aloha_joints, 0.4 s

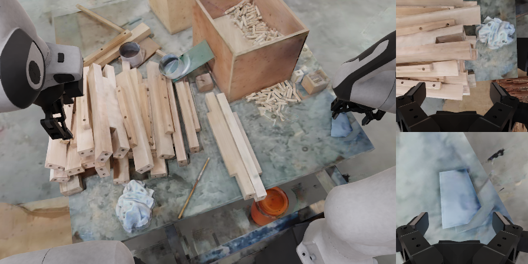R joints -12 5 -16 -157 4 161 -52, 346 -491 58, 0 1 -100, -43 -90 0, 84. L joints 0 -41 0 -153 0 114 45, 337 299 315, 2 0 -100, -100 1 -2, 85. Camera -67 72 882, 48 -8 -87, -18 -98 -1
[-0.005, -0.714, 0.000, -2.672, 0.005, 1.984, 0.783, 1.00, -0.213, 0.085, -0.280, -2.736, 0.077, 2.812, -0.901, 0.98]

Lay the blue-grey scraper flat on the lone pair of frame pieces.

[-0.005, -0.714, 0.000, -2.672, 0.005, 1.984, 0.783, 1.00, -0.253, 0.222, -0.209, -2.714, 0.210, 2.921, -0.999, 0.99]
